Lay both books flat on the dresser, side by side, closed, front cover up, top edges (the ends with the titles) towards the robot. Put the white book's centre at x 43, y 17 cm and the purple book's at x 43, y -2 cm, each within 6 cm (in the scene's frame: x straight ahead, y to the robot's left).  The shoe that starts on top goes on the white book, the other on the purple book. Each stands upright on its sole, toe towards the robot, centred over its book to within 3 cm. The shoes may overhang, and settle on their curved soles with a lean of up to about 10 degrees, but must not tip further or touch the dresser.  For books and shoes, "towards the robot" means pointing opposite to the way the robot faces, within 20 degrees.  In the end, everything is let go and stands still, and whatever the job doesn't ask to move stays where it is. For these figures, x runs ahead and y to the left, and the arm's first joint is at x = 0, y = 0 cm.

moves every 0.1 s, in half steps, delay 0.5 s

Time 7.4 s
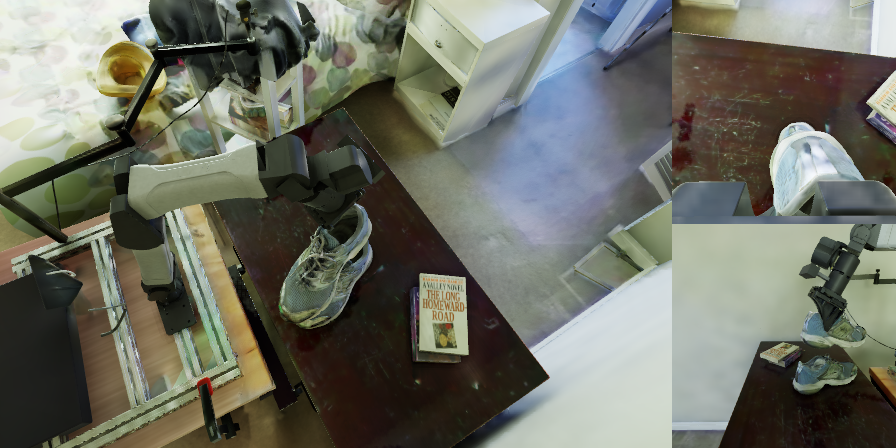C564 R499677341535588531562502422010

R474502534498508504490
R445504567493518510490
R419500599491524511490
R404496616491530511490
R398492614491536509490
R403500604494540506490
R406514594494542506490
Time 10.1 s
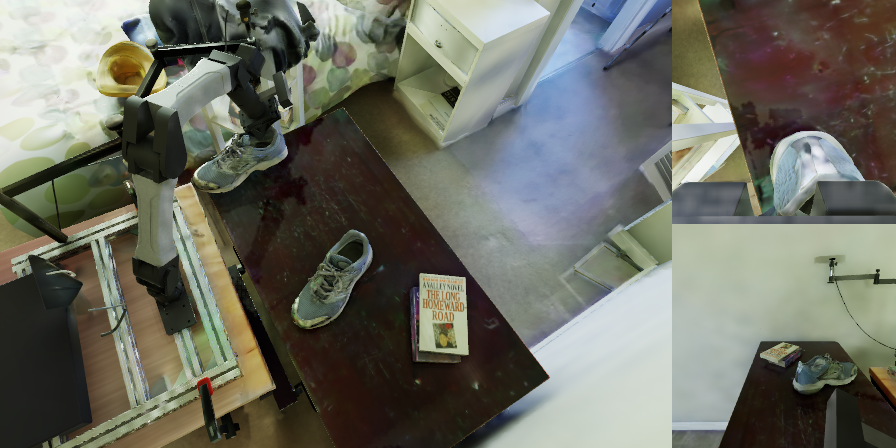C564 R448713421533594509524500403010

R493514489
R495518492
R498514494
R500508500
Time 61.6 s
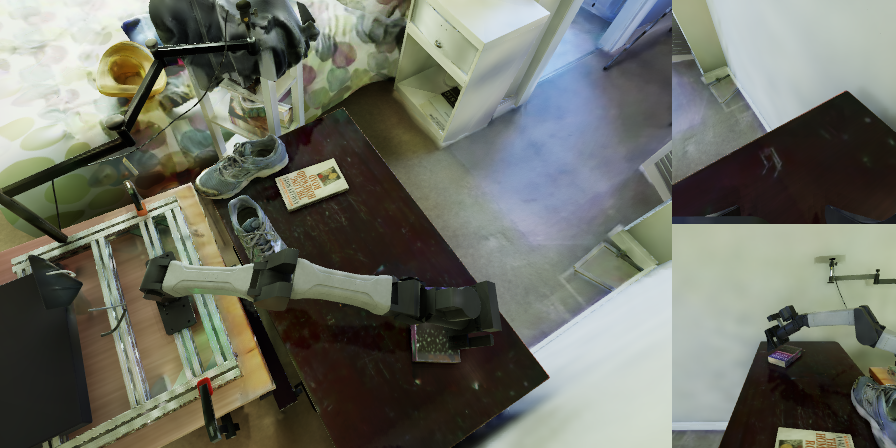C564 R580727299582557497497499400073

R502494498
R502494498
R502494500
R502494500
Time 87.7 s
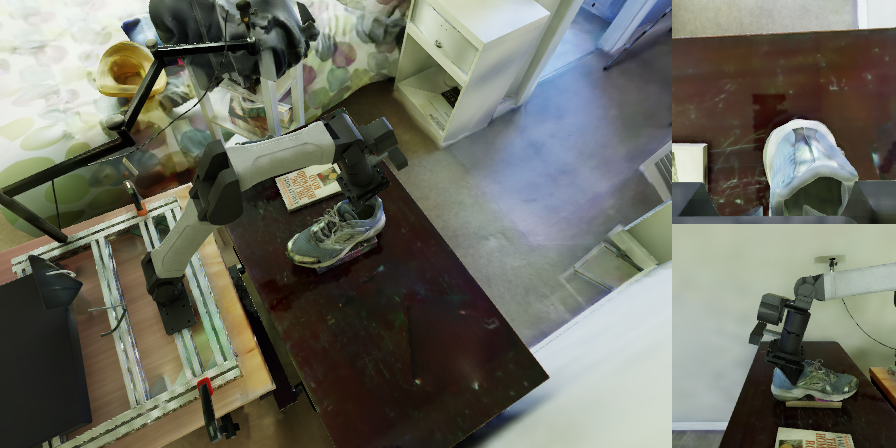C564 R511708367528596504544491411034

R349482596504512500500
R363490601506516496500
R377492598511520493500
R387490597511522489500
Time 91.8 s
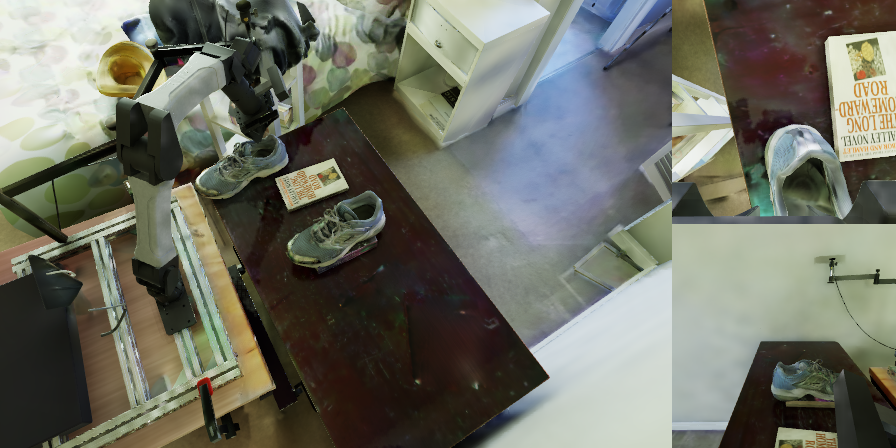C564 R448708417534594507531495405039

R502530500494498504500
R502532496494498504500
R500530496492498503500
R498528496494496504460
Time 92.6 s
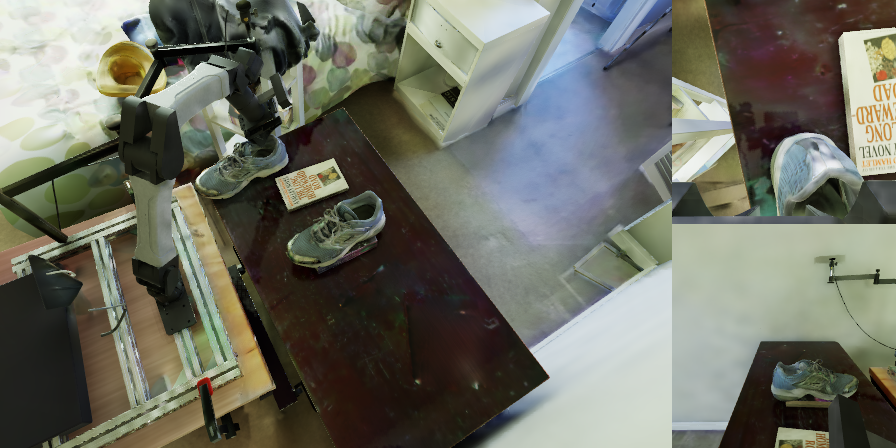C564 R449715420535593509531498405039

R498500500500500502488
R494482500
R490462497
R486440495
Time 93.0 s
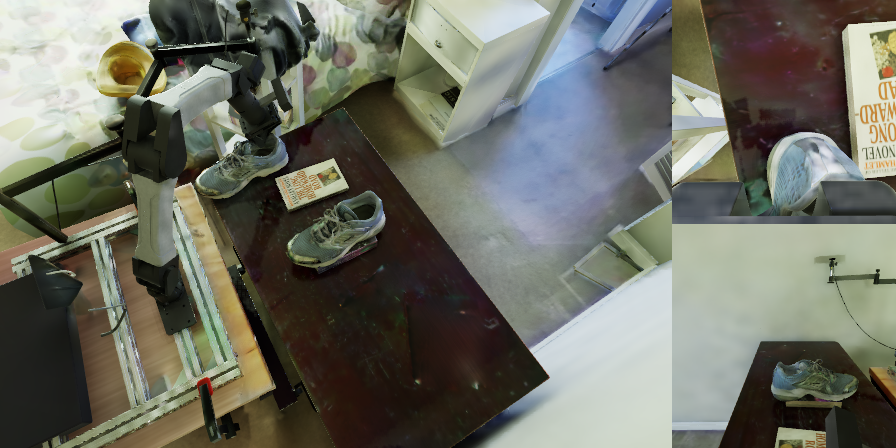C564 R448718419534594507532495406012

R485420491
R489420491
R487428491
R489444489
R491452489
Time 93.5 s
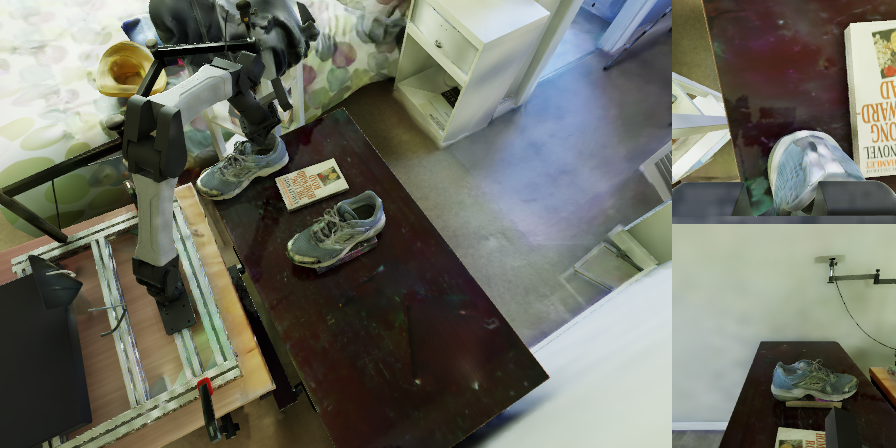C564 R448717419533594507533495406011

R494454494504502496490
R498454500506502496490
R498454502508502495490
R500454502508502495490
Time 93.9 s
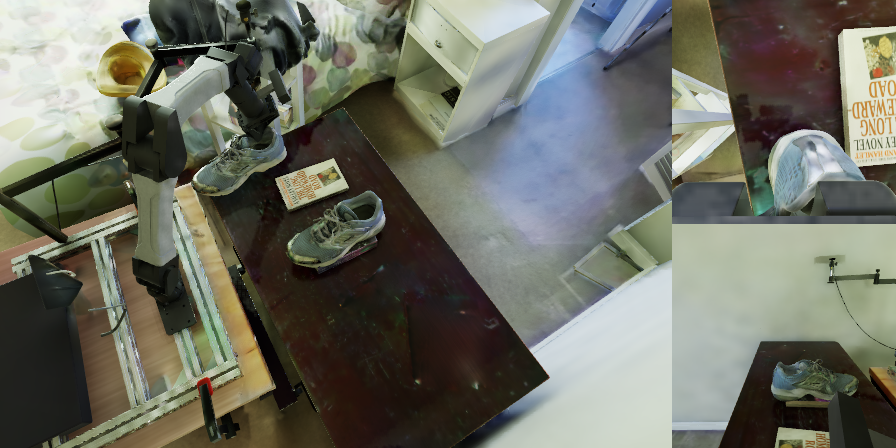C564 R447712419532595506534494406010

R500458502508502495490
R502462502508502495490
R504468502506502496490
R504482500
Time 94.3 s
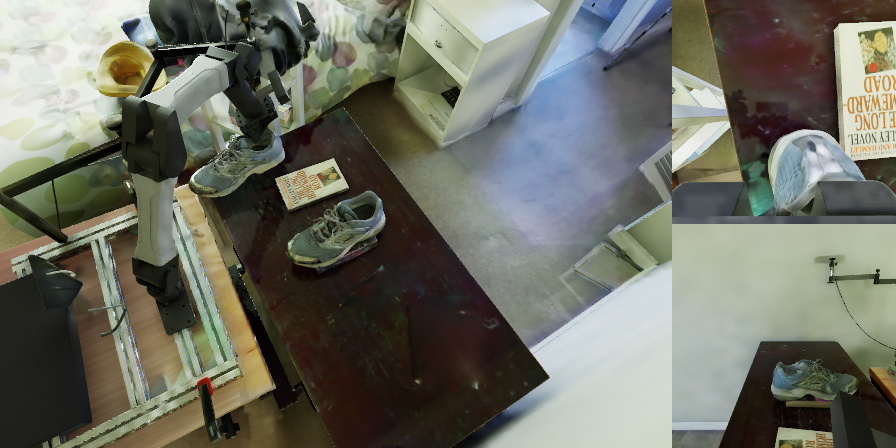C564 R446711418531595504534493406010

hold
R502510496
R500512496
R500512496
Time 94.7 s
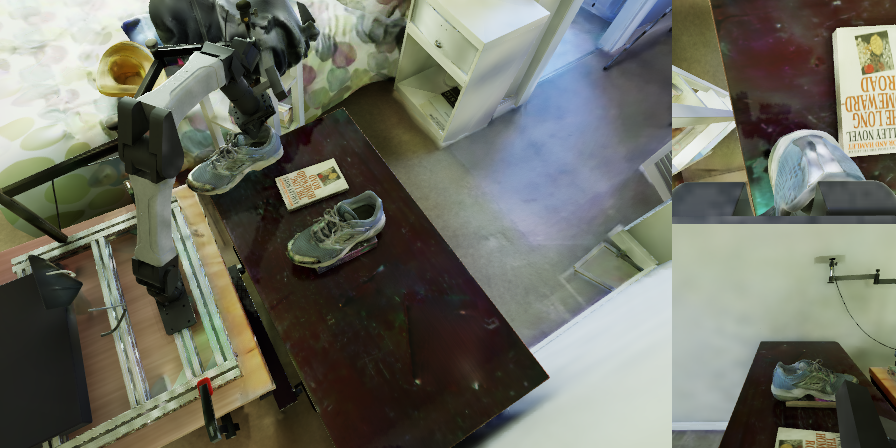C564 R446707418532594506533495406010

R500512498
R500510498
R500510498
R500510498
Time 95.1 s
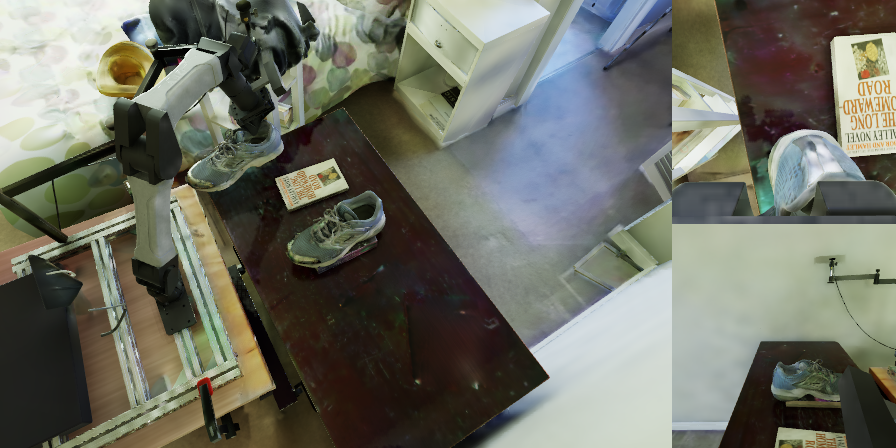C564 R446704419534594508533496406010

R500510498
R500510498
R522510495498500500490
R547508493500498500490
R589508490502494498490
R631506487504490498490
R657504490506488498490
R666498499508484497490
R648492506510480497490
R628492506508476499490
R590508502504478502490
R562526500499480508490
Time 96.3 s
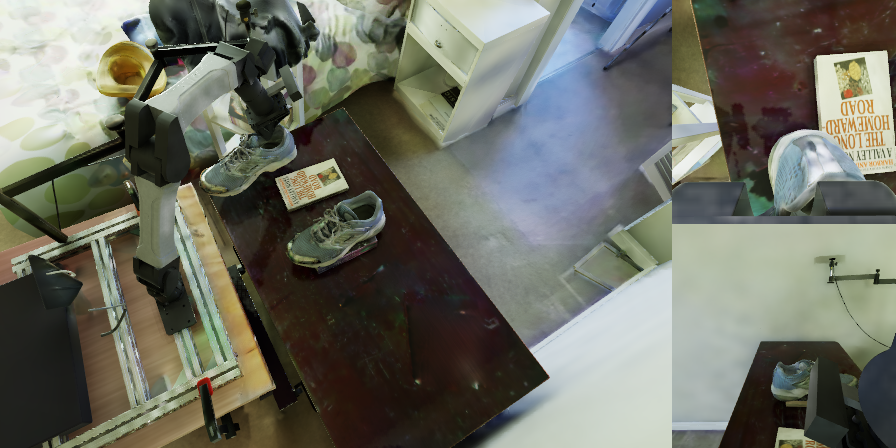C564 R459705415533594506532495405010

R524540498497484512490
R504544498495486512490
R492530499497490510490
R494516504500492506490
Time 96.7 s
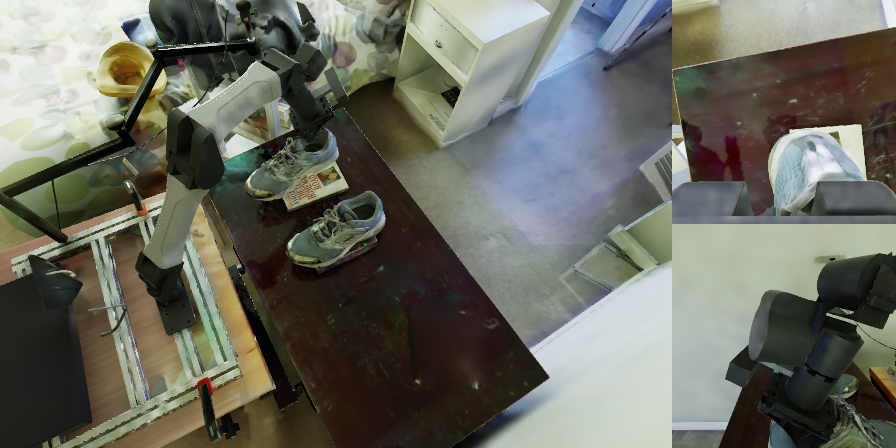C564 R485705414537592512534499406010

R498512504500494504490
R498512504500494504490
R498512504
R498510506
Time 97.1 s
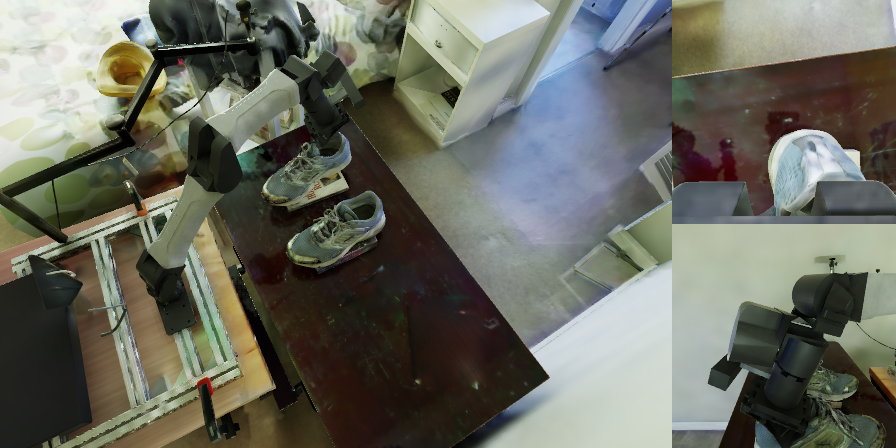C564 R491709413533594513539499408010

R500514506
R502514506
R504506504
R504504504
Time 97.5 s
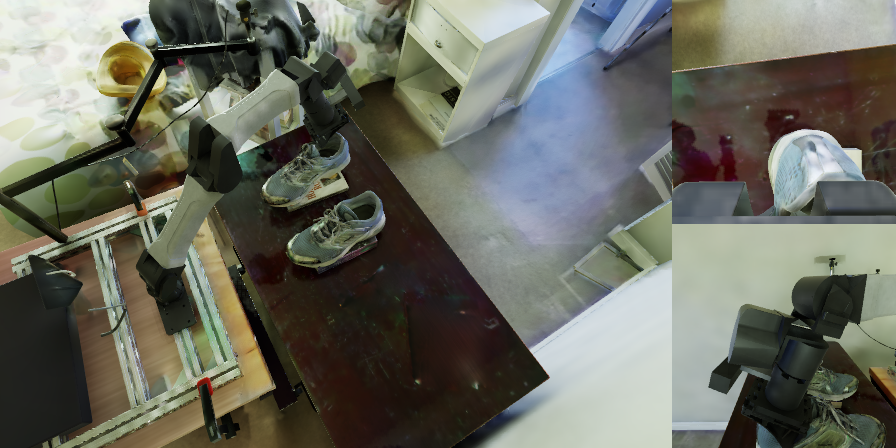C564 R490710413532594513540499408010

R504502504502500498524
R504500504502500498524
R504500504504500498522
R504500504
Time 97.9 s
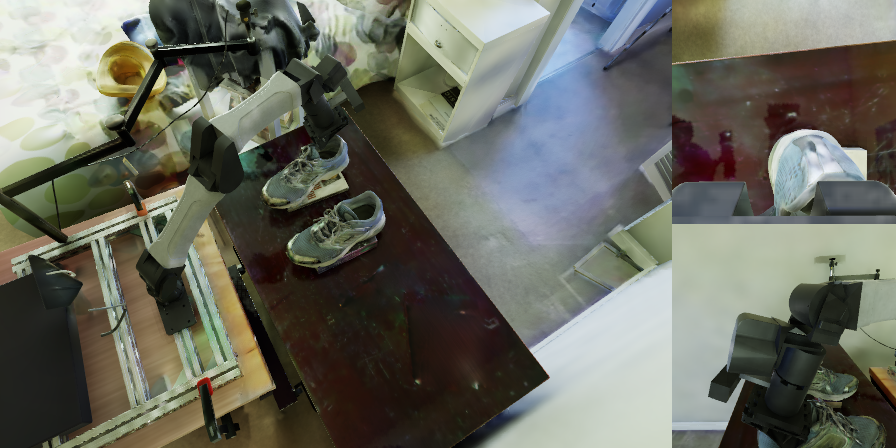C564 R490712413529595513542499409010

R502498504
R502490502
R504486504
R502486502
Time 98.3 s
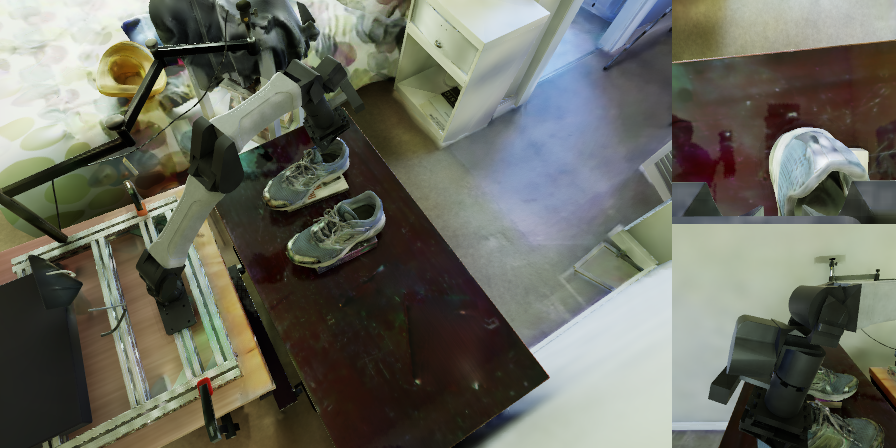C564 R490712413529595513542499409034

R500486500
R500486498
R500490498
R500496498
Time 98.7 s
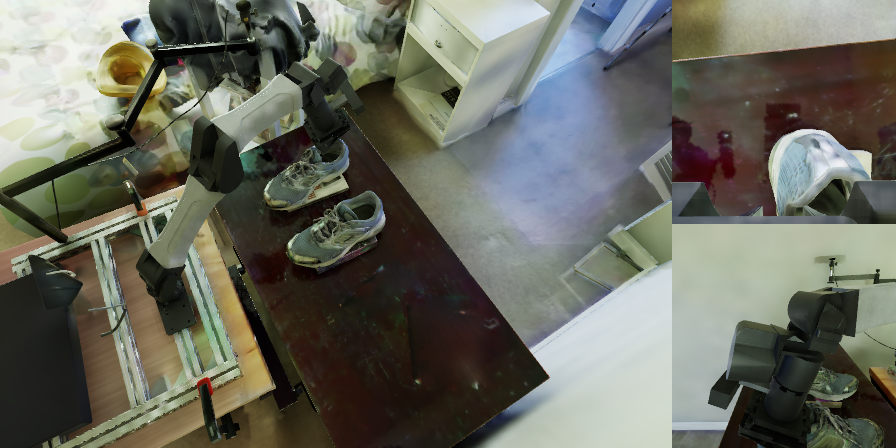C564 R490714413529595513542499409034

hold
R500506498
R500506498
R500504498
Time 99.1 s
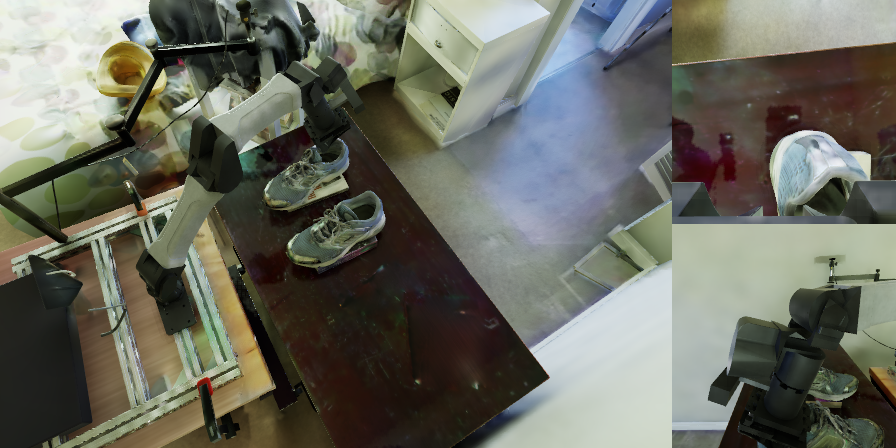C564 R490713413530594514542500409034

R500504498
R500504498
R500504498
R500504500
R500504500
R496480498498500498500
R490458495500500496500
R484414493505496492500
R477376490507492488500
R462348463511490483500
R448338436514486477500
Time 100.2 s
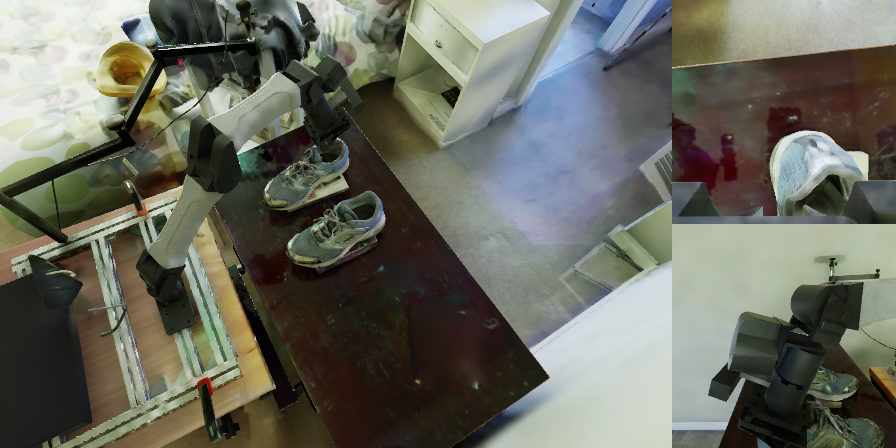C564 R490712413531594514542500409034

R427370393509490479500
R430404383509494479500
R441440388507498480500
R455462395505502482500
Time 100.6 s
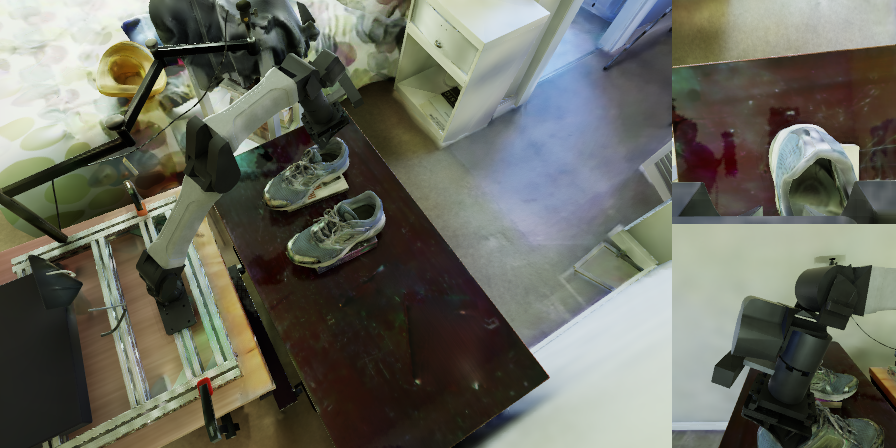C564 R489704412532594515543500410034

R470472412503504484500
R473474426501502486500
R483476449501502488500
R490484465501500490500
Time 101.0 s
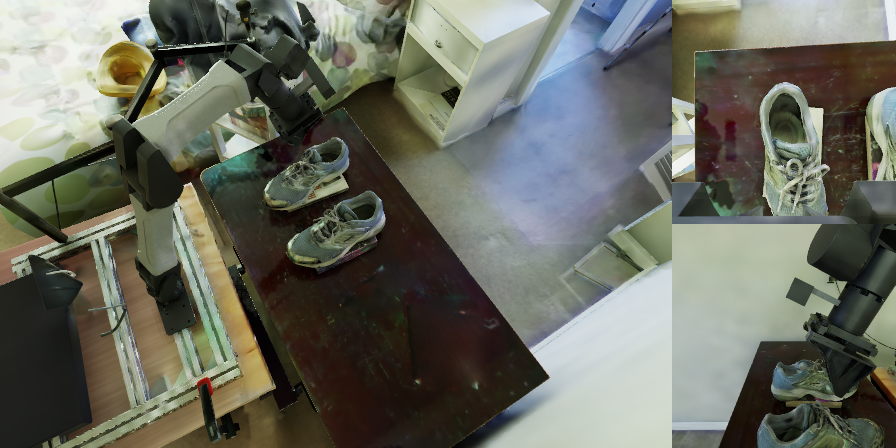C564 R474683394537590521547501412034

R499494480498500494500
R503502490
R506504496
R504504496
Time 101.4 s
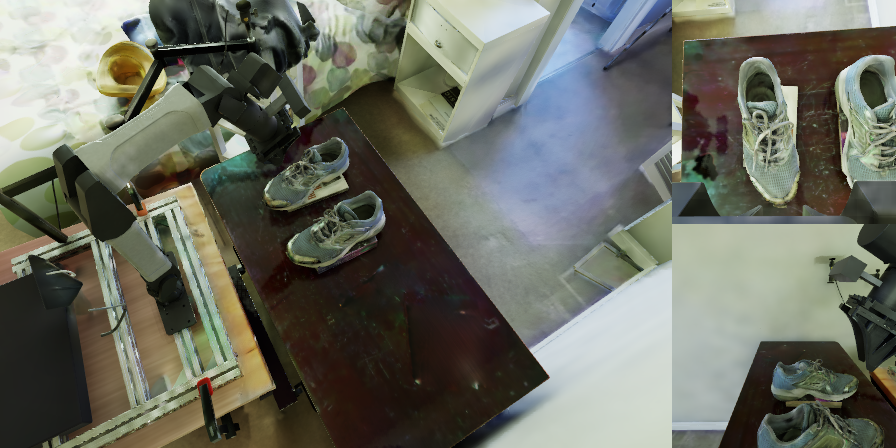C564 R467678378543588522545501411034

R504506496
R504504498
R504504498
R504500500
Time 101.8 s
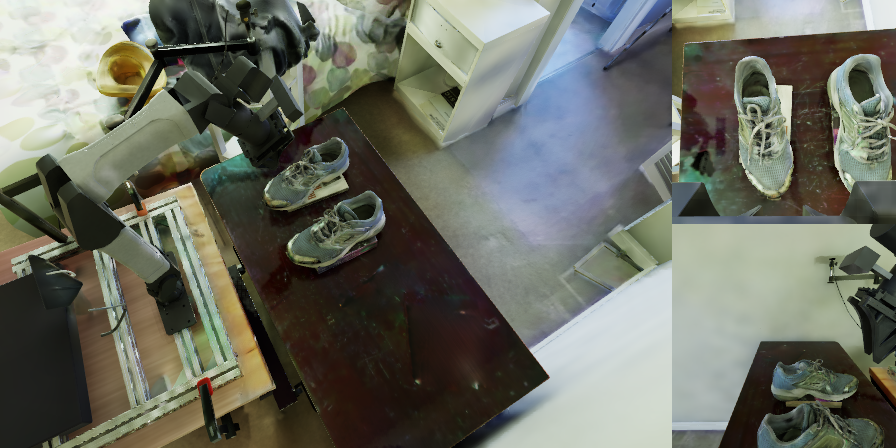C564 R465676375545586523545500411034

hold
hold
hold
hold
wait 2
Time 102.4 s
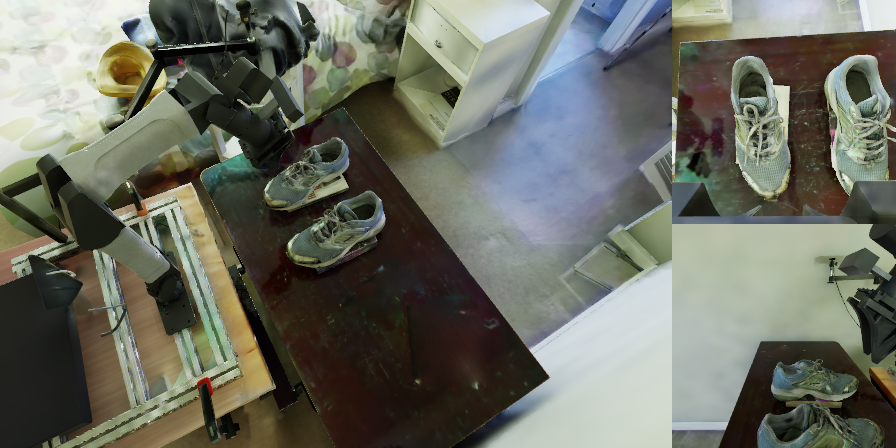C564 R466676375546586522545499411034

hold
hold
hold
hold
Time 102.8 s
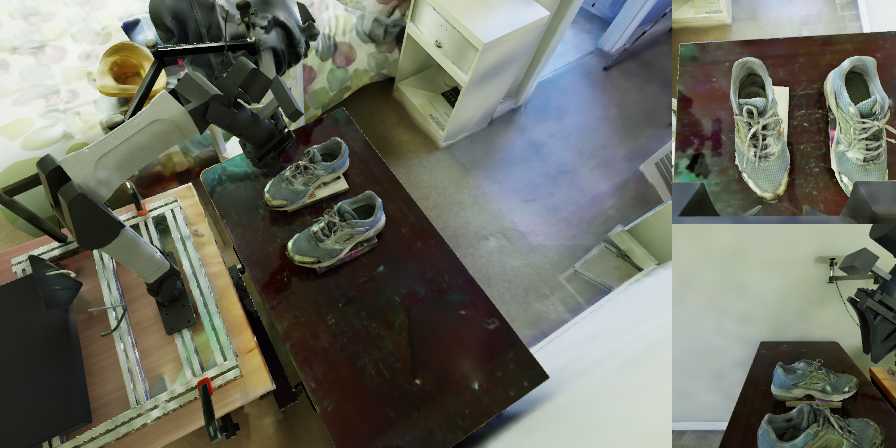C564 R466676375546586522545499411034

hold
hold
hold
hold
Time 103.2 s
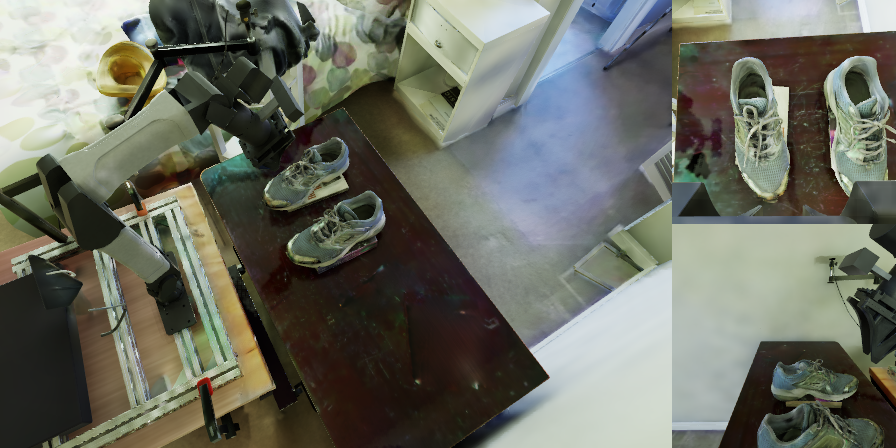C564 R466676375546586522545499411034

done
